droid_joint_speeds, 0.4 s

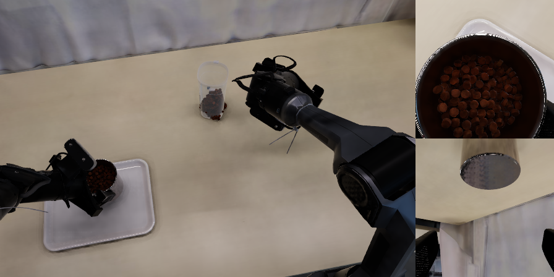R joints 22 110 -76 -58 55 -78, 446 -279 170, 52 -54 -66, 72 69 1, 99. L joints 1 91 -40 -48 36 96, 297 203 87, 29 -43 -85, -83 -56 0, 79. Camera -2 -4 819, 45 -7 -89, -15 -99 0

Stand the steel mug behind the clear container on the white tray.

[0.00, 0.00, 0.00, 0.00, 0.00, 0.00, 0.00, 0.09, -0.07, 0.08, 0.00, 0.02, 0.06, 0.40]
